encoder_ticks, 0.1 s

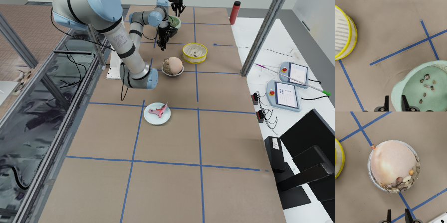R joints 22 -37 107 -119 105 105, 322 8 211, 0 0 -100, -51 -86 0, 27. L joints -58 -92 -126 -81 -127 73, 417 467 241, 0 0 -100, -90 43 0, 25. Camera 422 -1139 995, -3 58 -82, 100 6 0
2300,1629,3266,695,3239,3240,27,1387,998,613,1121,599,2875,25

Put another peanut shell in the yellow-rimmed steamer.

2300,1629,3266,695,3239,3240,28,1432,1095,701,911,622,2828,26
